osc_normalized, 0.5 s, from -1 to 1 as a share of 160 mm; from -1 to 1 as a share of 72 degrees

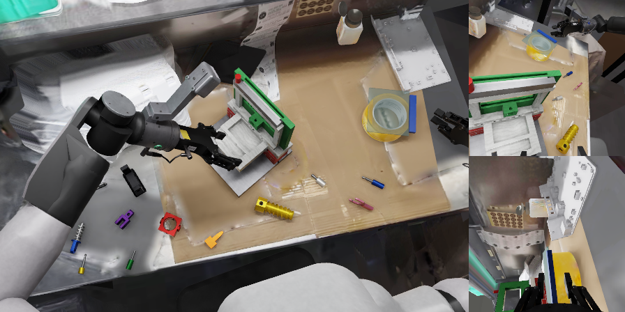R 348 -537 63, 88 44 -19, -17 -8 -98, 27. L 399 -27 200, -18 -69 -70, -94 -8 33, 70. Camera 108 61 1099, 29 -10 -95, -34 -94 0

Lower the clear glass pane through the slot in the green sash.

[0.059, 0.034, -0.006, -0.009, 0.002, -0.027, 0.23, 0.000, 0.000, 0.000, 0.000, 0.000, 0.000, -1.00]
